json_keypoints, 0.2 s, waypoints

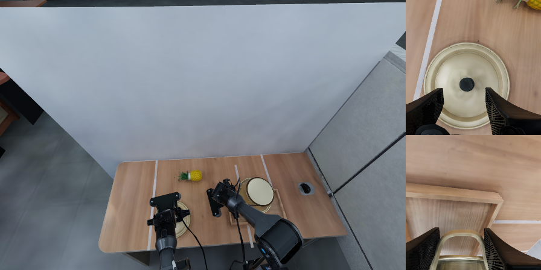R 264 -87 77, 23 -34 -91, 97 20 17, 55. L 201 195 90, 37 7 -93, 22 -97 1, 53. Camera -72 59 936, 65 -1 -76, -3 -100 -1
{"right": {"points": [237.0, -46.0, 185.9, 228.4, -94.6, 70.4, 300.4, -79.4, 82.7]}, "left": {"points": [156.7, 186.8, 201.8, 208.8, 159.9, 90.9, 192.6, 230.8, 90.0]}}

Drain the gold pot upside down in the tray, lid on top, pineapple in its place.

{"right": {"points": [239.1, -41.2, 166.3, 221.7, -103.2, 61.3, 276.1, -93.7, 61.2]}, "left": {"points": [158.0, 187.6, 201.4, 210.6, 162.6, 90.5, 194.6, 232.3, 90.3]}}
